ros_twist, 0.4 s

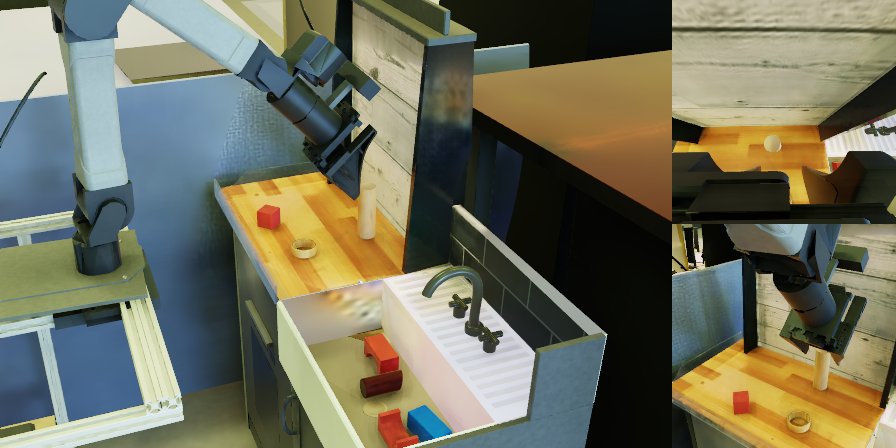R 385 45 200, 68 -1 -73, -2 -100 0, 62. Camera -40 -1031 761, 31 82 -48, 93 -36 0

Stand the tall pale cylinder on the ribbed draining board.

twist: {linear: {x: 0.002, y: 0.001, z: 0.001}, angular: {x: 0.00, y: -0.01, z: 0.00}}
gripper: {position: 0.061}
